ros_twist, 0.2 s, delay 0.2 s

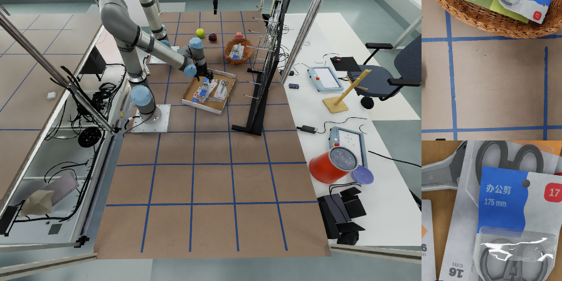R 382 -93 87, 11 2 -99, -94 33 -10, 88. L 469 371 354, 0 0 -100, 0 -100 0, 87. Camera 433 -1113 997, -1 48 -87, 100 -1 -1

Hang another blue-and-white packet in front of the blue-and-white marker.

right_twist: {linear: {x: 0.001, y: -0.001, z: 0.005}, angular: {x: 0.01, y: -0.01, z: 0.02}}
right_gripper: {position: 0.088}
left_twist: {linear: {x: 0.000, y: 0.000, z: 0.000}, angular: {x: 0.00, y: 0.00, z: 0.00}}
left_gripper: {position: 0.087}
